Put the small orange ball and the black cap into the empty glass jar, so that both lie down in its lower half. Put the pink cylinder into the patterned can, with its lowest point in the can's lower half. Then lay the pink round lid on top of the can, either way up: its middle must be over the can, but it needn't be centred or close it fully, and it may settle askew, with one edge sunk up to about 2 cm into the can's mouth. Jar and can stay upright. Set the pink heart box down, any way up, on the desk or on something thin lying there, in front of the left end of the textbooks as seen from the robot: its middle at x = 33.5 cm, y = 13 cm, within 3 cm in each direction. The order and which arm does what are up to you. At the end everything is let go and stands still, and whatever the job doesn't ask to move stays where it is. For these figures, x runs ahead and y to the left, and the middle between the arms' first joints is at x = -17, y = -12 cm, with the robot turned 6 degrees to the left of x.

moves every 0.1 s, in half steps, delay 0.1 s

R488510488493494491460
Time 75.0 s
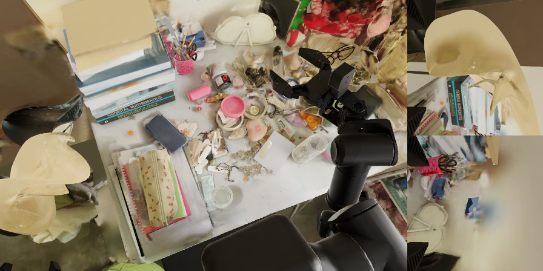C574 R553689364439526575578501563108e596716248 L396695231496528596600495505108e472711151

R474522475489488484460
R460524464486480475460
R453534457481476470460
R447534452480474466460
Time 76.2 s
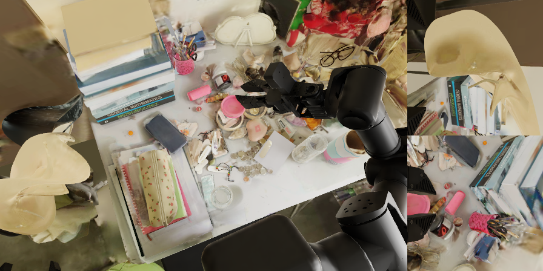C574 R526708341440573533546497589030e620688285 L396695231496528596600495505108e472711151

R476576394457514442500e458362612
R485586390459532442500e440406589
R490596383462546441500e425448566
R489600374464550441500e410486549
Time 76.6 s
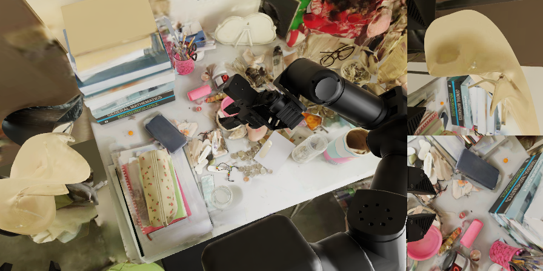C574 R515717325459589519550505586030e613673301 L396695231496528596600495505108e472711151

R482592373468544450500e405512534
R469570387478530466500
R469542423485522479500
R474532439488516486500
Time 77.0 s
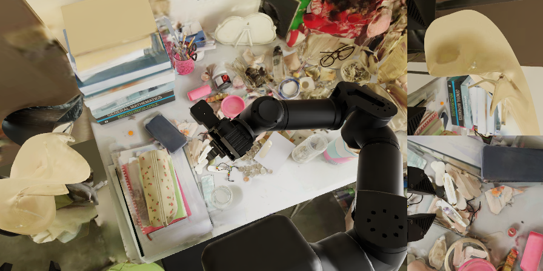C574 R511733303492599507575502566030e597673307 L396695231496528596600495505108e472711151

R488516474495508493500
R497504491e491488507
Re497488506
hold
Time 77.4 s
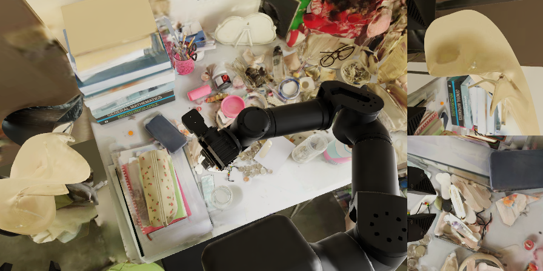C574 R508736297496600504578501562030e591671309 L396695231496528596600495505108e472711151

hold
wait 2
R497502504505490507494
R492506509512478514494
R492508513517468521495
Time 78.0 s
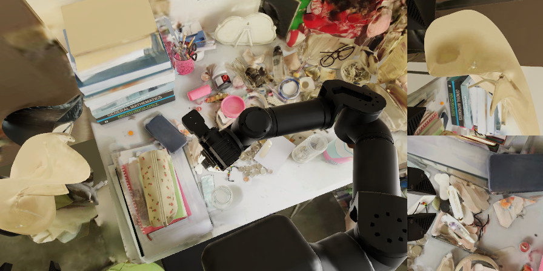C574 R507736298492599506575502566027e593670309 L396695231496528596600495505108e472711151

R490510512518462525500e545472500
R491510515520460528500e552474495
R492510521524456526500
R496514513518462523500
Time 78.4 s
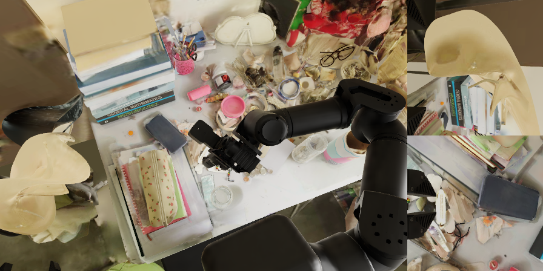C574 R504738301469594515552504585024e602667308 L396695231496528596600495505108e472711151

R496516510515470521500
R499518508512480514500
R502518502507488507500
R502510498502494502500
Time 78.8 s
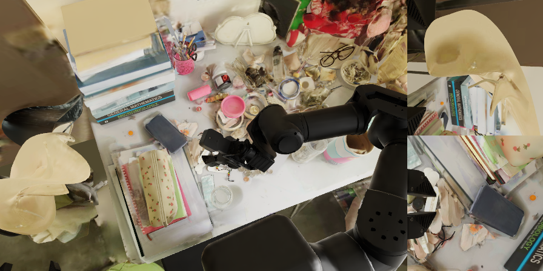C574 R502741303453587516534500594024e611667305 L396695231496528596600495505108e472711151

R504506499
hold
hold
hold
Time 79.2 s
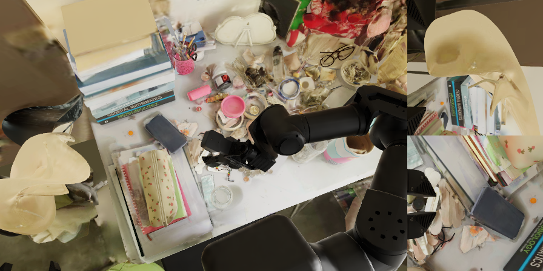C574 R502742303453587516532500595024e612667304 L396695231496528596600495505108e472711151

R502508502
R502512502
R502512500
R500512498
R500512498
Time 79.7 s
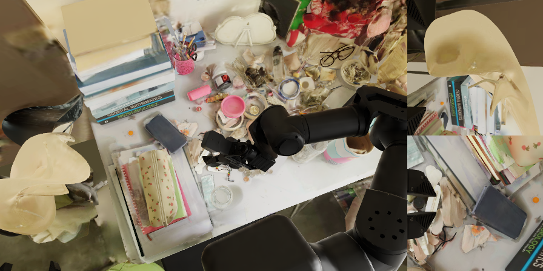C574 R503744303453587516532500595024e612668304 L396695231496528596600495505108e472711151

R500510498
R500508498
R502506498
R503504496
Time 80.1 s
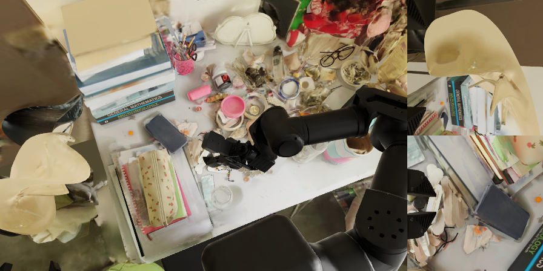C574 R503745303453587516532500595024e612668303 L396695231496528596600495505108e472711151

hold
hold
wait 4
R500500500502500500487
R500500500502500500487
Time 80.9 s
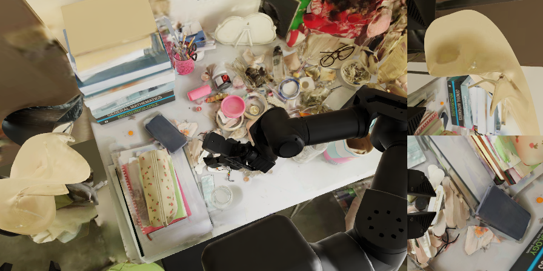C574 R503746303453587516532500595022e612668303 L396695231496528596600495505108e472711151

R500500498500500500490
R500500500500500500493
R500500500500500500493
R500500500500500500493
R500486498
R500472498
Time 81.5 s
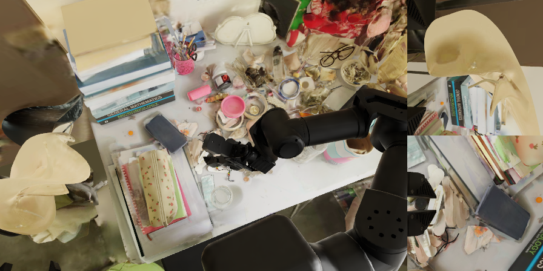C574 R503745303453587516532499595018e612668303 L396695231496528596600495505108e472711151

R498456502
R498450502
R498450502
R500454500
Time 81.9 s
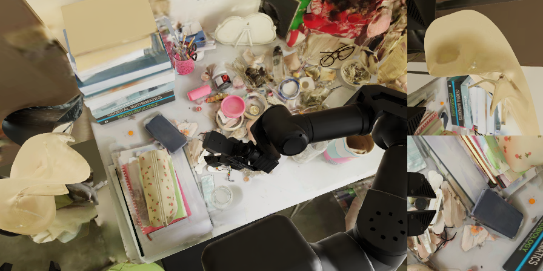C574 R504738302453587516532500595018e613665304 L396695231496528596600495505108e472711151

R500472502
R497490504
hold
hold
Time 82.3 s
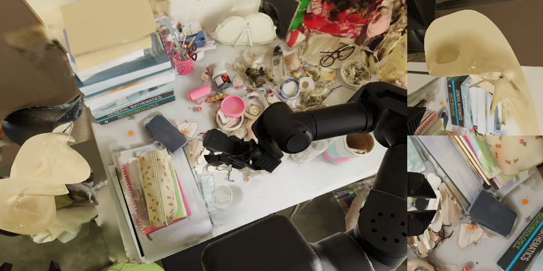C574 R504733302453587517532500595018e613663305 L396695231496528596600495505108e472711151

R511478484499490496490
R522458465498480489490
R531442451500470488490
R539438438500462486490
R545446429501460484490
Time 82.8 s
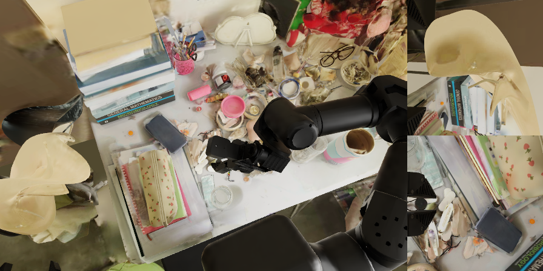C574 R510726292459591507516500599018e612658307 L396695231496528596600495505108e472711151

R545454429500460486490
R539472438500466488490
R531482451502472490490
R515492472501486494490
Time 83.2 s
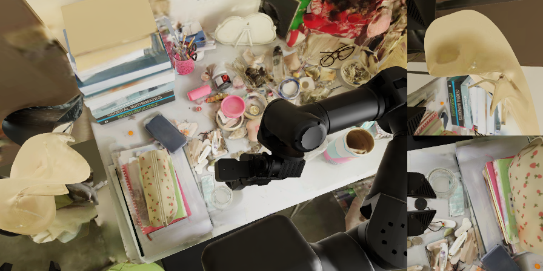C574 R520719279468595497490500599018e609651309 L396695231496528596600495505108e472711151

R503498492
hold
hold
R490502488
R479504478
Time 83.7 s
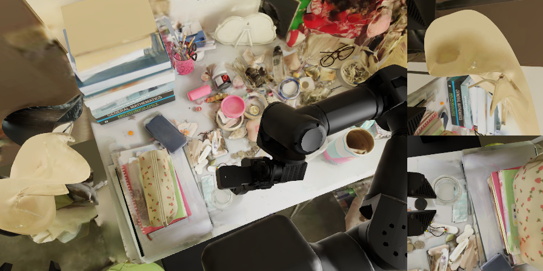C574 R521718276470595496487500599018e607650310 L396695231496528596600495505108e472711151

R473510469
R469512466
R473518467
R479522472
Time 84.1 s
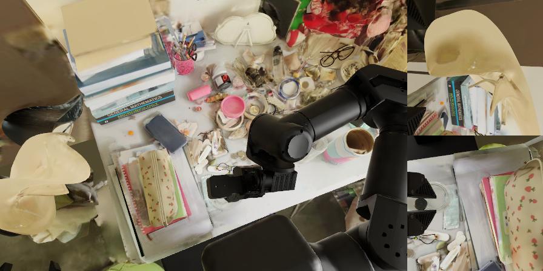C574 R515720271470595496487500599018e600652312 L396695231496528596600495505108e472711151

R489522484
R495520491
R497514495
R499510496
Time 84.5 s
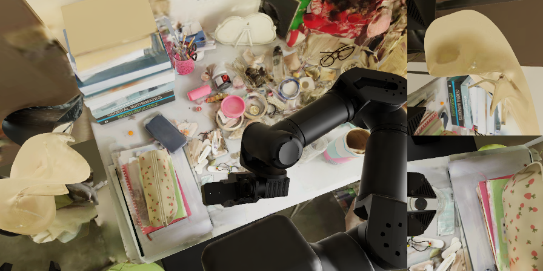C574 R513724268470595496486500599018e596655313 L396695231496528596600495505108e472711151

R498504498500498502514
R500502498500498502507
hold
hold
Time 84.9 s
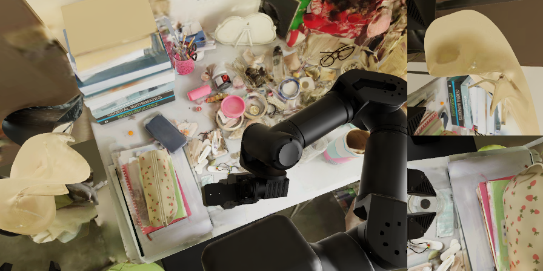C574 R513725268469595496485500599025e596656313 L396695231496528596600495505108e472711151

hold
hold
hold
hold
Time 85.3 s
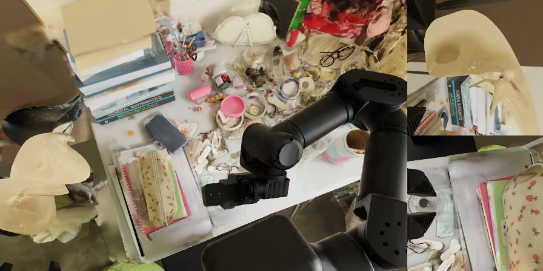C574 R513725268469595496485500599025e596656313 L396695231496528596600495505108e472711151

R497482506
R494466511
R479462539501504504507
R468464557501508506507
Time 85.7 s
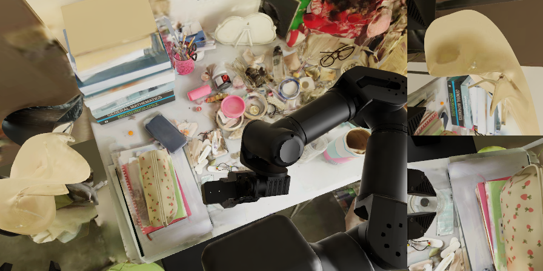C574 R512721269469595495485501599026e596654313 L396695231496528596600495505108e472711151

R456476588501514508505
R447486604501516508500
R444494614501518508500
R440496613500518510500
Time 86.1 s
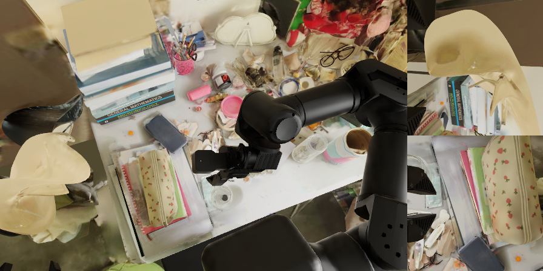C574 R503717287464593498494499600031e597652313 L396695231496528596600495505108e472711151

R440498613498518510500
R442498614498516510500
R435502604500516510500
R431506592500516510500
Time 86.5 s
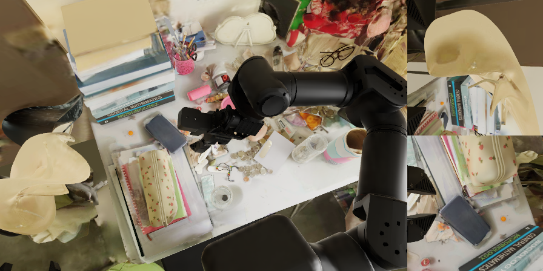C574 R491717311457590503506499600031e593655313 L396695231496528596600495505108e472711151

R418520561499512508500
R407530543499510506500
R395544510497506504500
R390554493498506502500
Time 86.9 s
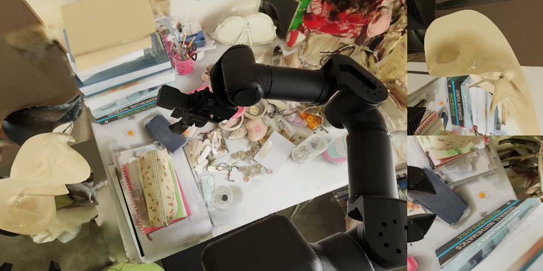C574 R473721324452588508515499599031e580658314 L396695231496528596600495505108e472711151

R391556483500506502500
R397554484
R419542486500504500500
R435532489
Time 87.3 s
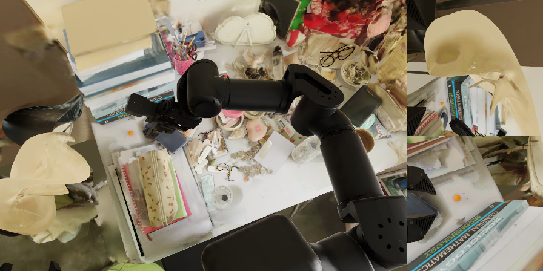C574 R452731322451587509518500598031e562663311 L396695231496528596600495505108e472711151

R466518496
R490506496e491510494
Re500510498
R496500497
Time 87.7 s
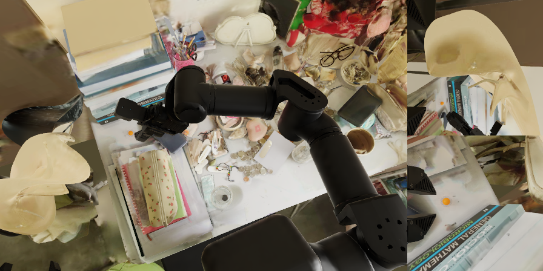C574 R447734322452587510519499598031e555664309 L396695231496528596600495505108e472711151

R496500497
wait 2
R486510500500500502500
R473520501
R464532500
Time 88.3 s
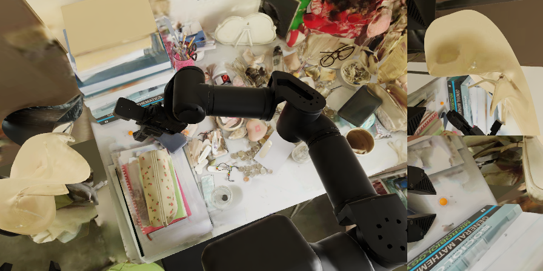C574 R444735322451586510520500598031e554665308 L396695231496528596600495505108e472711151

R457534501498502500500
R461536501
R465536502
R477532502
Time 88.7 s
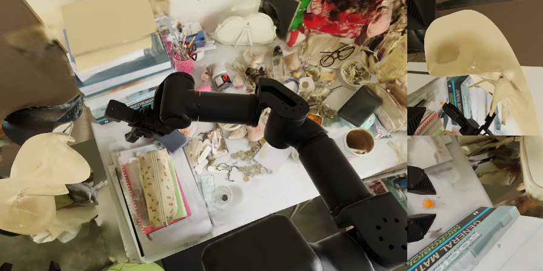C574 R436741323450586510520501598031e546666304 L396695231496528596600495505108e472711151

R486524502
R493516503
R496510499
R498506500500500500476
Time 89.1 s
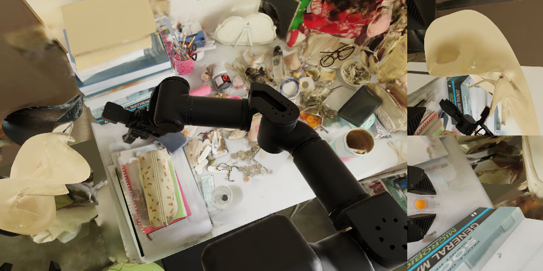C574 R433746323451587510520501598031e542666301 L396695231496528596600495505108e472711151

R498504500500500500476
R500502500500500500483
R500502498500500500494
R500502498500500500494
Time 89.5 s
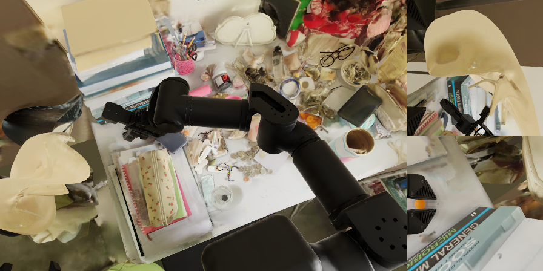C574 R433746323451586510521501598014e542666302 L396695231496528596600495505108e472711151

R500502498500500500494
R513486496
R525468494
R535454496
R537446496
R531452497
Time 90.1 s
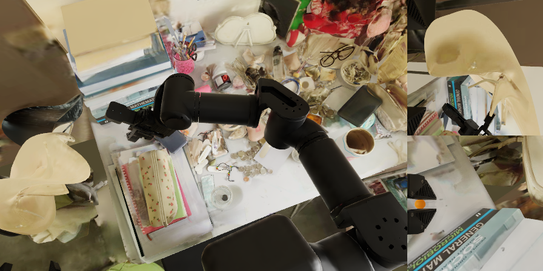C574 R439740321451587509521501598014e547666305 L396695231496528596600495505108e472711151

R527458499
R514476498
R504490503
hold
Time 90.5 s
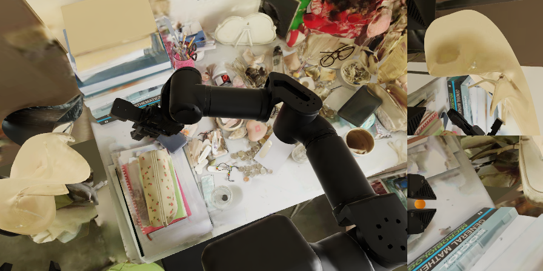C574 R443734321451586509521501598014e553665308 L396695231496528596600495505108e472711151

hold
R528488503502496500490
R556478504502492500490
R585466511502488502490
R600458507500486502490
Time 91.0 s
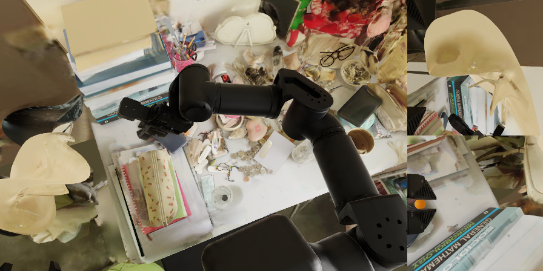C574 R451731320450586508516501599014e561664310 L396695231496528596600495505108e472711151

R614454512502486500490
R616452508502484502490
R614458496504484501490e611484501
R610466485505486497490e599484493
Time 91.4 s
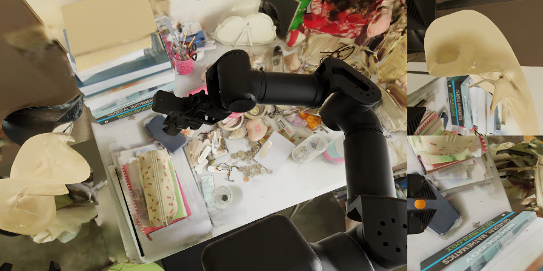C574 R474722321449586502504501600014e583659313 L396695231496528596600495505108e472711151

R598478452501488494490
R594486437502490490490
R586494416502490488490
R581500409502490488490
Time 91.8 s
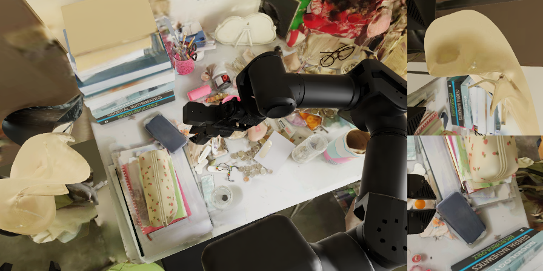C574 R494718310454589498496500600014e599657312 L396695231496528596600495505108e472711151

R580502402500490488490
R582502403500492486490
R577504408502492486490
R570504415502490488490
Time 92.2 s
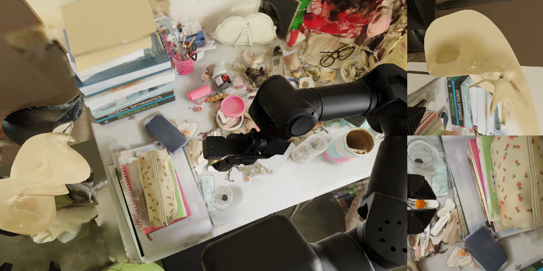C574 R510718290463593497490500599014e606654310 L396695231496528596600495505108e472711151

R559502431502492490490
R546502447501496492490e511478498
R523502474
R509502493
